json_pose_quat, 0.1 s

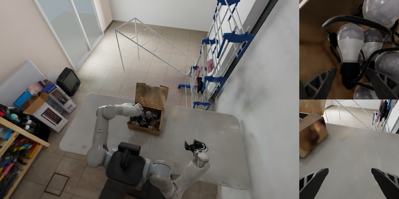R 352 -412 172, 74 30 -60, 37 -93 -1, 82. L 514 120 104, 22 7 -97, -59 -79 -19, 57. Camera -139 -166 1412, 56 14 -82, 24 -97 0
{"right": {"position": [0.352, -0.412, 0.172], "rotation": [0.090, -0.879, -0.164, -0.439], "gripper": 0.082}, "left": {"position": [0.514, 0.120, 0.104], "rotation": [0.069, -0.941, 0.318, -0.093], "gripper": 0.057}}

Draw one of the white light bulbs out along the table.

{"left": {"position": [0.516, 0.121, 0.098], "rotation": [0.069, -0.941, 0.317, -0.092], "gripper": 0.056}}
